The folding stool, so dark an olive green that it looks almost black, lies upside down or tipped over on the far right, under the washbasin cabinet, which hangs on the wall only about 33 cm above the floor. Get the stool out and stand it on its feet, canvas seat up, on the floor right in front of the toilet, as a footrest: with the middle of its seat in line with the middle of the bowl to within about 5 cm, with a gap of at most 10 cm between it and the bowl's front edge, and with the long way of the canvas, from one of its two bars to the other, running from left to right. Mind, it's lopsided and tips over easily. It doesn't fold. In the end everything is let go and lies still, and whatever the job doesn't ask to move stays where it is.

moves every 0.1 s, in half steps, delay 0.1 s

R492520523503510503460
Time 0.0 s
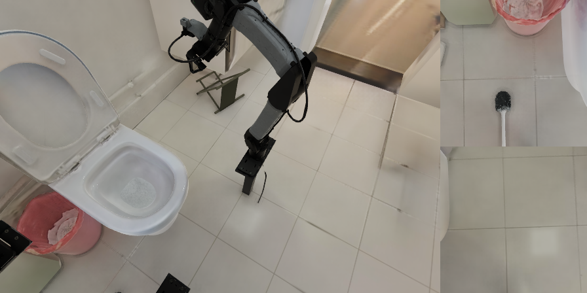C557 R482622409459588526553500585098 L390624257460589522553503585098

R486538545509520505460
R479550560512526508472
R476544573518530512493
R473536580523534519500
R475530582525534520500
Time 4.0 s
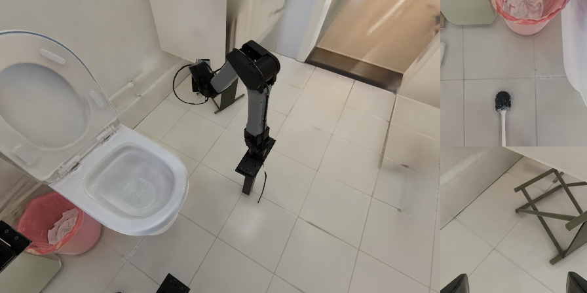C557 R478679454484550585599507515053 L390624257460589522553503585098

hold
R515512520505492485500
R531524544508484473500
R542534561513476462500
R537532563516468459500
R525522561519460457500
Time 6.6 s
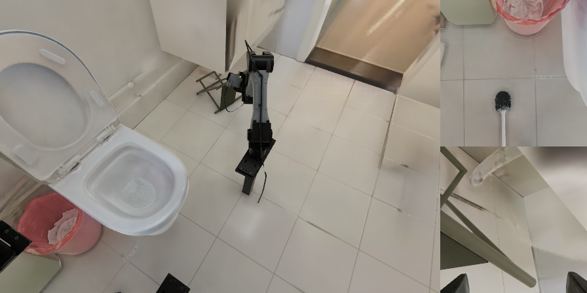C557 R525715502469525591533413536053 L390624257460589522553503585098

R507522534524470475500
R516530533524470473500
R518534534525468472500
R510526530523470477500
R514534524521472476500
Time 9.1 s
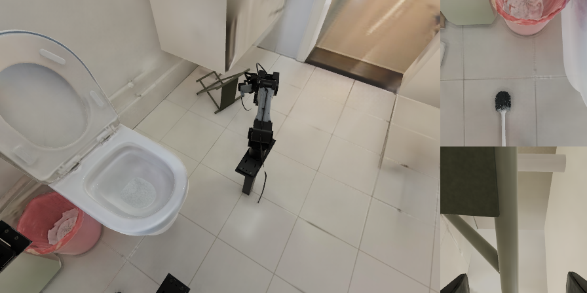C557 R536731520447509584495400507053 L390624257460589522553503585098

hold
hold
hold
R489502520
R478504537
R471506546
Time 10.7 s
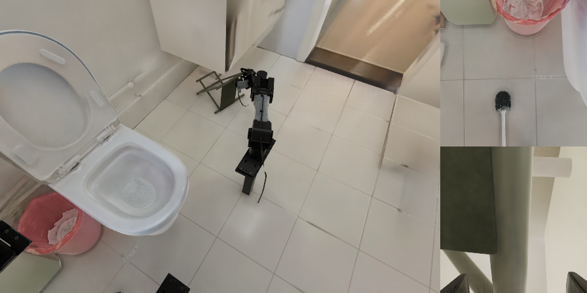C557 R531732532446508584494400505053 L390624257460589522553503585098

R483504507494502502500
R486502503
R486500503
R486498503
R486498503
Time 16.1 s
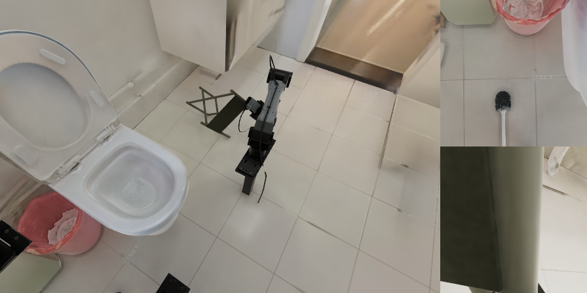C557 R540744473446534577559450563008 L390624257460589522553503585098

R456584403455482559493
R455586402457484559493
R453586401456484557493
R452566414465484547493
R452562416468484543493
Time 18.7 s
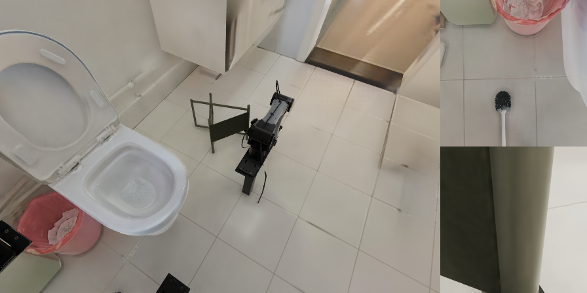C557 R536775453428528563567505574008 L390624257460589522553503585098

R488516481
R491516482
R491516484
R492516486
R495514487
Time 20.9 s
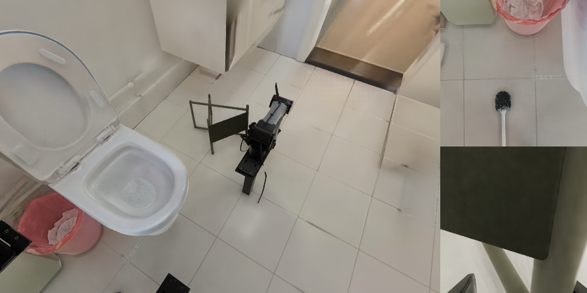C557 R533779448427530562566505575049 L390624257460589522553503585098

R512486523
R512484525
R512482523
R512482523
R510484520
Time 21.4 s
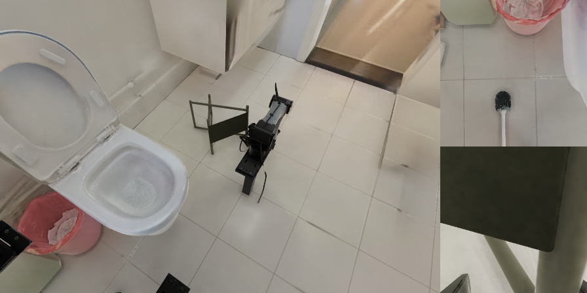C557 R534778449428531562567506574052 L390624257460589522553503585098

R506490510
hold
hold
R498502496
hold
hold
hold
R498502496
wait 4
R518494480
R539486462
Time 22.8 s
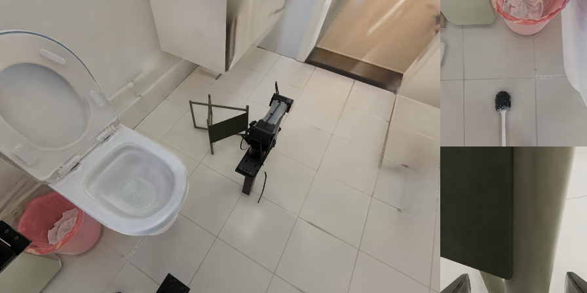C557 R535777450428531562567504575052 L390624257460589522553503585098

R549478452
R557470459
R546468466505494502500
R534470462502492504500
R534454473487496505500
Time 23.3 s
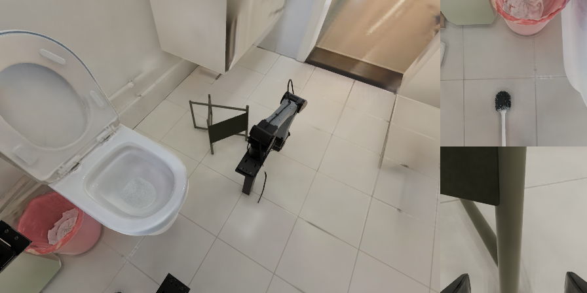C557 R546774443430532564568503573052 L390624257460589522553503585098

R540434488472500505500
R547416513462506503500
R545414525452512500500
R536420524445518499500
R526428522440524501500
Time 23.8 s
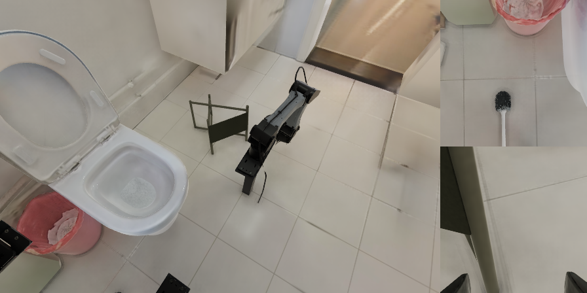C557 R556758447434543561572512569052 L390624257460589522553503585098

R517430521439528499500
R514430523441532498500
R512426523444536495500
R512426523445538492500
R504428520447542492500
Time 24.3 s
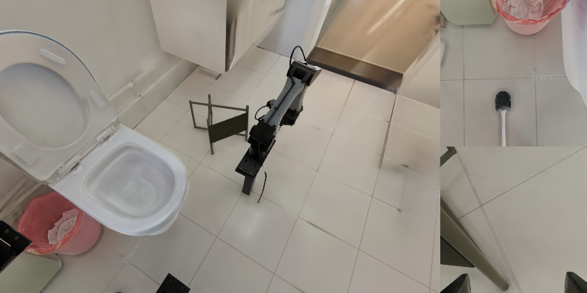C557 R558741453445563555582528550052 L390624257460589522553503585098

R499432518449544491500
R492436512452548489500
R491438510454550489500
R488444507458552487500
R485448506460554486500
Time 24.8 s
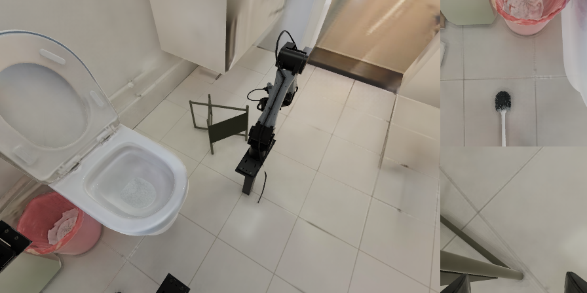C557 R554726458463579548593529523052 L390624257460589522553503585098

R479456502463558485500
R476462499465558484500
R471468499471560482500
R474472500474562478500
R473474498477562477500
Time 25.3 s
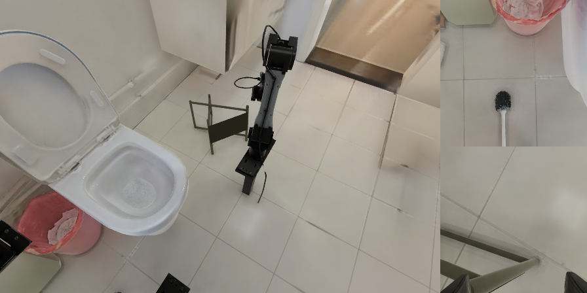C557 R544718461483590541597522492052 L390624257460589522553503585098

R473474498480564473500
R476470499488564470500
R478464505493564468500
R484462498499564466500
R487462495501564465500
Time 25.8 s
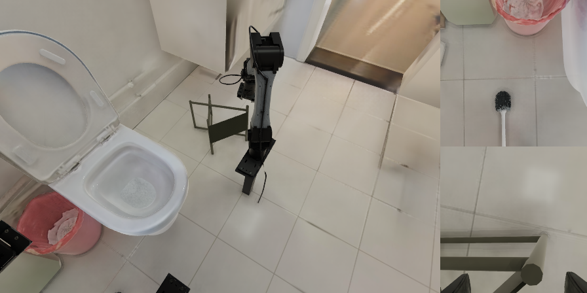C557 R532716459507595531593505463052 L390624257460589522553503585098

R488466486504564464500
R487468479506562463500
R483480470507562460500
R480494463507560458500
R475512456507558458500
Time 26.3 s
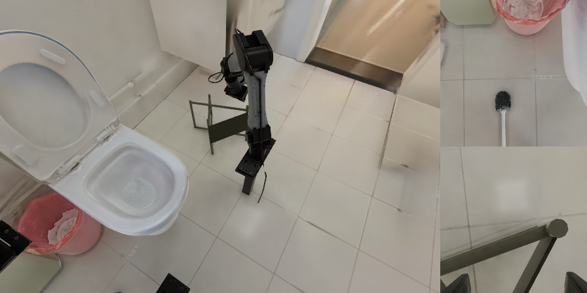C557 R522712456532591528577492437052 L390624257460589522553503585098

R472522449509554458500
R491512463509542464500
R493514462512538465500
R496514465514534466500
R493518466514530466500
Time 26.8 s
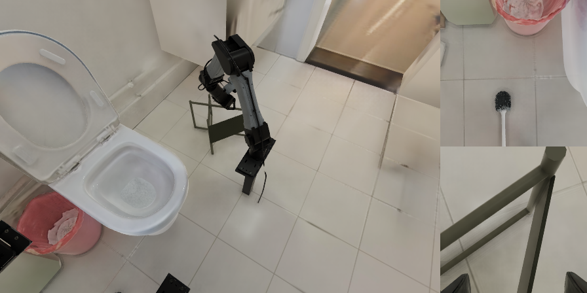C557 R512719449550584521558485420052 L390624257460589522553503585098

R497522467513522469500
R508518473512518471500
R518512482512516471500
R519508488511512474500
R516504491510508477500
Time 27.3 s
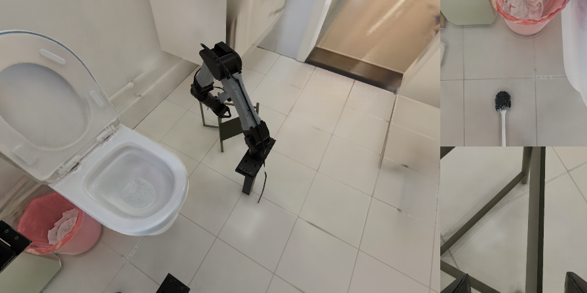C557 R509727443560578518547484413052 L390624257460589522553503585098

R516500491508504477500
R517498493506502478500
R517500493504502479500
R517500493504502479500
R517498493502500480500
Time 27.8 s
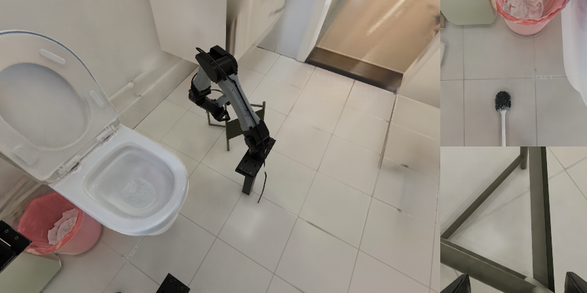C557 R508730441563576519543486411052 L390624257460589522553503585098

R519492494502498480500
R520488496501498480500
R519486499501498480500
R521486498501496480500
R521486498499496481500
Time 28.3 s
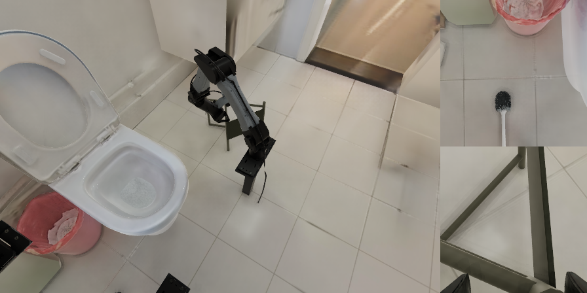C557 R508730441563575519542487410052 L390624257460589522553503585098

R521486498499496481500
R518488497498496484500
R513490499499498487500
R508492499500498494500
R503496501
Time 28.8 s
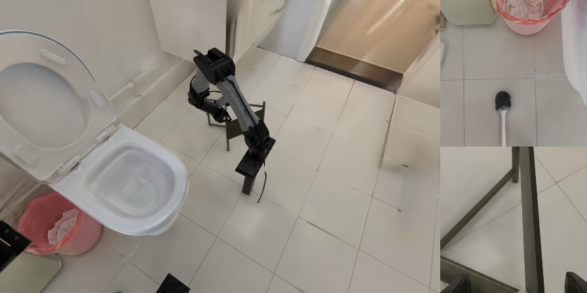C557 R510729441569570519542483411052 L390624257460589522553503585098

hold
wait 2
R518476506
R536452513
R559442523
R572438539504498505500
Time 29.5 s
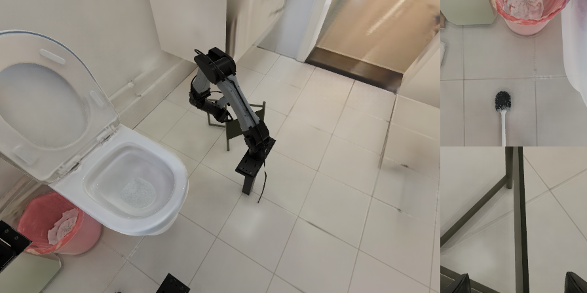C557 R514725440570569518542480412052 L390624257460589522553503585098

R553454539505498507500
R549482534504496505500
R542502533504494505500
R544510529505494507500
R532502530507496506500
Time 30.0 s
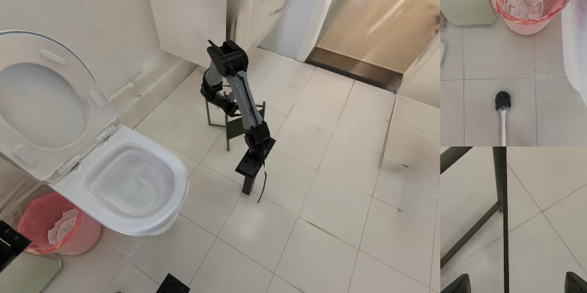C557 R526723443570570516542478412052 L390624257460589522553503585098

R523502534509496507500
R512504534511496506500
R514508529509496507500
R516508524509498505500
R517510521508498503500
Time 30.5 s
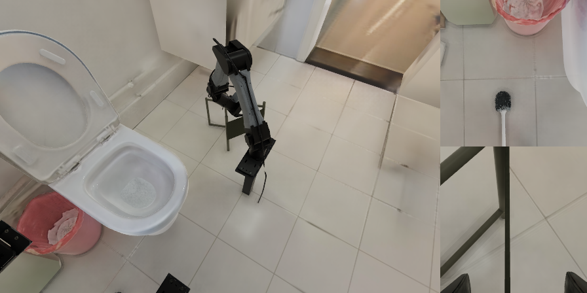C557 R530725446568571518543480412052 L390624257460589522553503585098

R516510517506498504500
R515512515505498502500
R517514515
R515514511
R512512508
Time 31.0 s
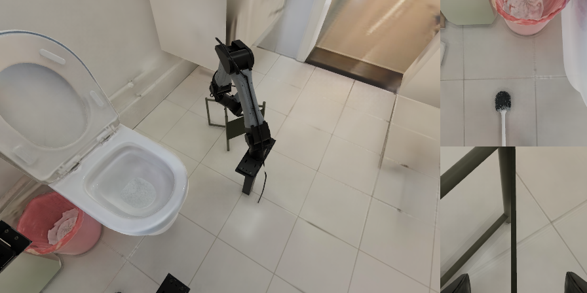C557 R532726448568571519544482412052 L390624257460589522553503585098

R509508507
R509506505
R509506505
R509506505
R508506503
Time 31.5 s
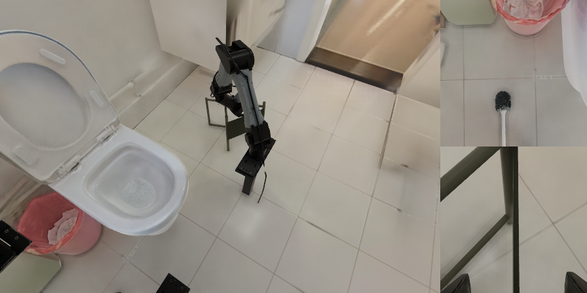C557 R533727448567571520544482412052 L390624257460589522553503585098

R503504503
hold
hold
hold
hold
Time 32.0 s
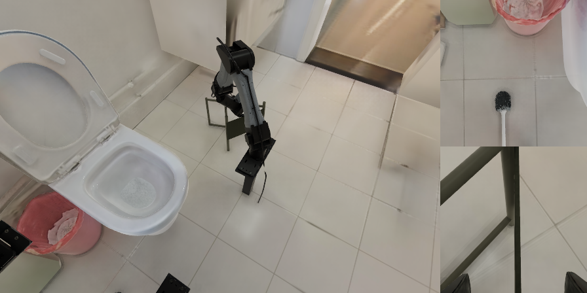C557 R533727448567571520544483412052 L390624257460589522553503585098

hold
R518518501
R530532505501502497500
R538542504
R526530506
R518520512
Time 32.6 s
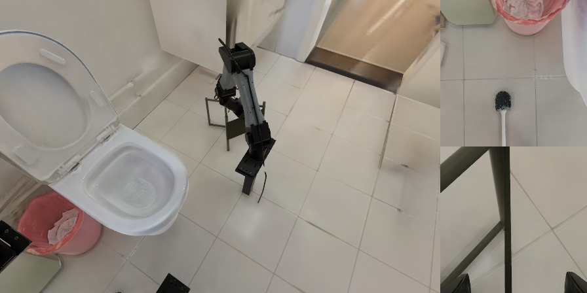C557 R539733447569571518542481412052 L390624257460589522553503585098

R514514518506498500500
R516516517
R517516510
R515514509
R511512511
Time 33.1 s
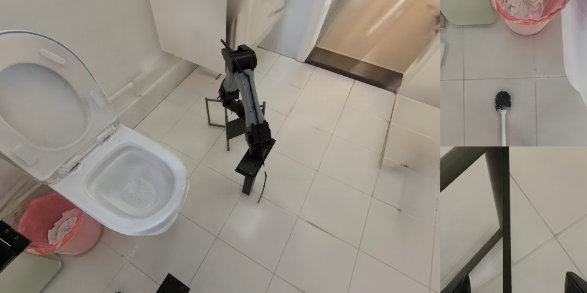C557 R542736449569570519543482411052 L390624257460589522553503585098

R511512511
R510512509
R508508510
R506504508
R501502508
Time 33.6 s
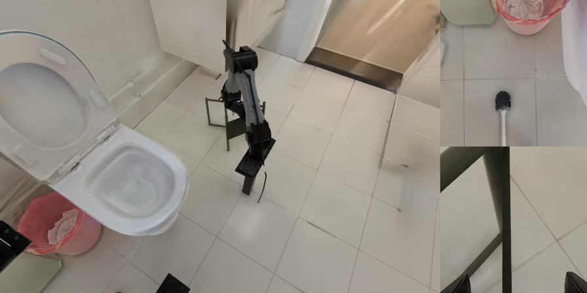C557 R544739450569570519543482412052 L390624257460589522553503585098

R500500506
R500500504
R500500504
hold
hold
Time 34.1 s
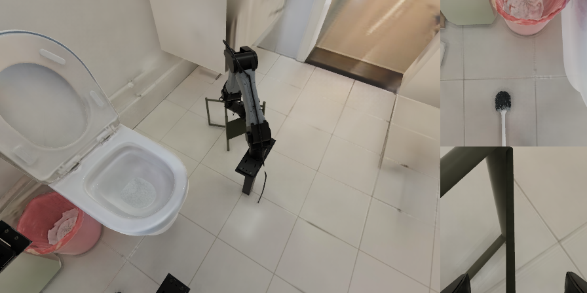C557 R544739450569570520543483412052 L390624257460589522553503585098

R501500502501500502460
R501500502500500500460
R500500500500500500467
R498500501500500500487
hold
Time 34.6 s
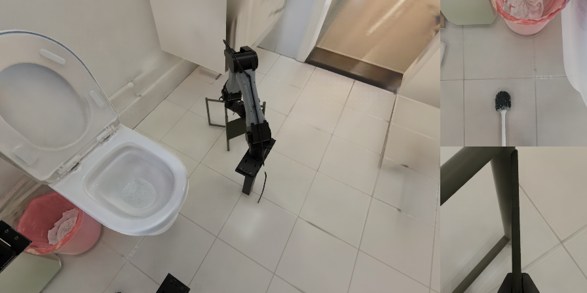C557 R544739451568570521543484411003 L390624257460589522553503585098

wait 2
R490456496499496498498
R481410491498492496498
R456380477497480488498
R427360480501466482498
R404356498511458480498
R400356509520456481498
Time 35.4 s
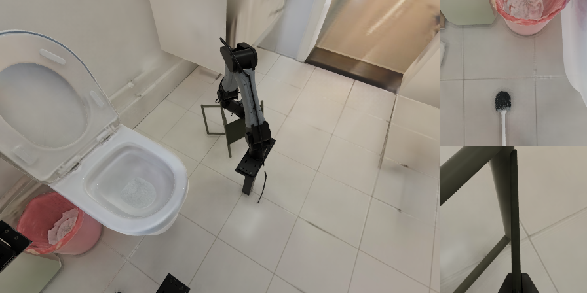C557 R536726442569568524555470422003 L390624257460589522553503585098

R410352507525458481498
R423348497524458479498
R430340492523458477498
R433336491522458480498
R438330491523458482498
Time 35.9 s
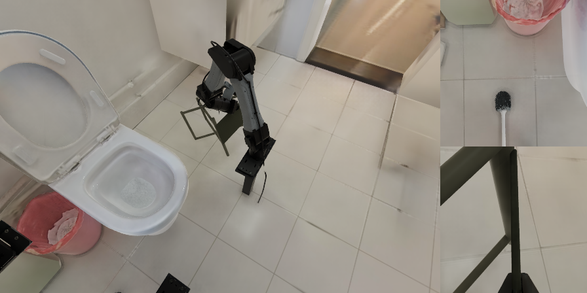C557 R518705438563561548575468442003 L390624257460589522553503585098

R441328488524460486498
R449326482524460486498
R455326475523460486498
R474366485521474489498
R491406499521486493498
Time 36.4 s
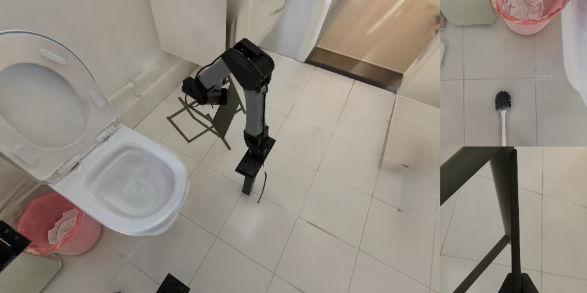C557 R506680432549556566587465464003 L390624257460589522553503585098

R498438512520498496498
R499448518522500500498
R495448519523502503498
R491448521524502505498
R491450521525502507498
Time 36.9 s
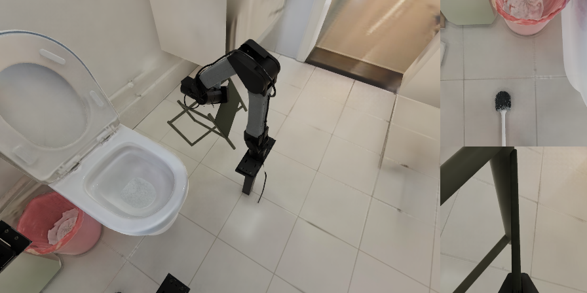C557 R507678431551554567586461467003 L390624257460589522553503585098

R491456519521502509498
R493468514516502507498
R495484509510502504498
R497496503
hold
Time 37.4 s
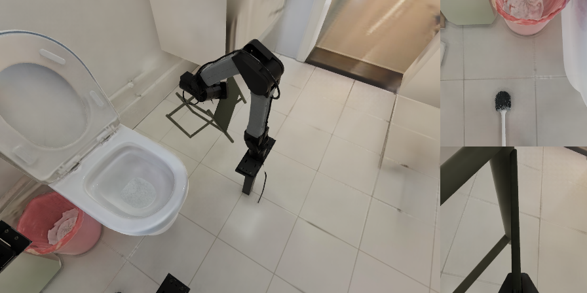C557 R506672433550549571586466463003 L390624257460589522553503585098

R500504500
R500504500
R500504500
R498504501
R498504501
R500504500
R500504500
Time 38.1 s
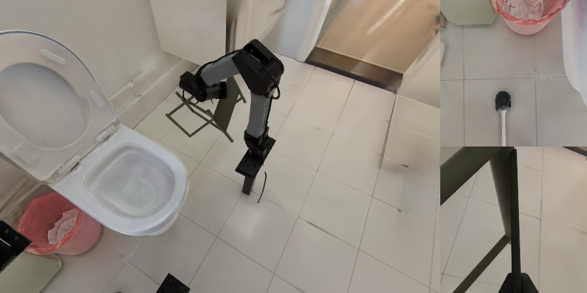C557 R506672433550549572587467463003 L390624257460589522553503585098

R500504500
R499504498
R501504497
R501504497
R490462480498486496498
R478420463501472493498
R471384445503458492498
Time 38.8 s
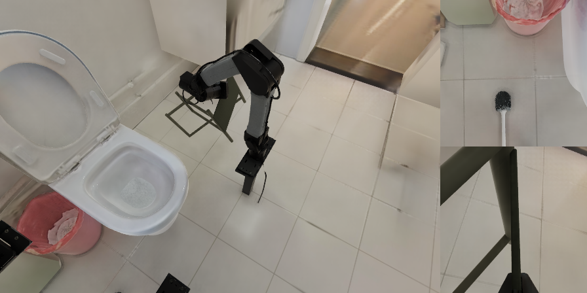C557 R505669432547549573588466466003 L390624257460589522553503585098

R472364436507450491498
R479366437509450485498
R486376439509452481498
R486392441511452478498
R485400441513452479498
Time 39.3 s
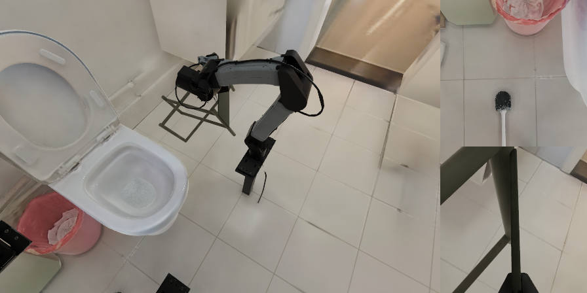C557 R498646418519544588594467496003 L390624257460589522553503585098

R481408443514452481498
R477410445517454484498
R471416445518454486498
R469420446520456490498
R466424445520456492498
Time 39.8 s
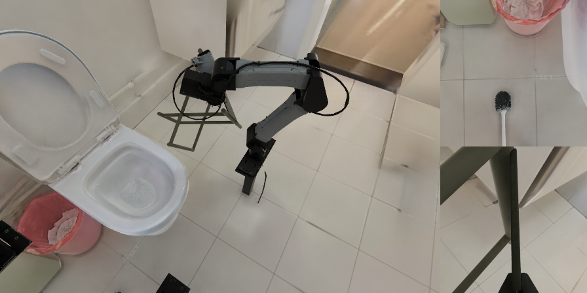C557 R492632405490537592588459525003 L390624257460589522553503585098

R466426443523456493498
R465428441523456493498
R462430440524458495498
R475446460518472497498
R476448458519474499498
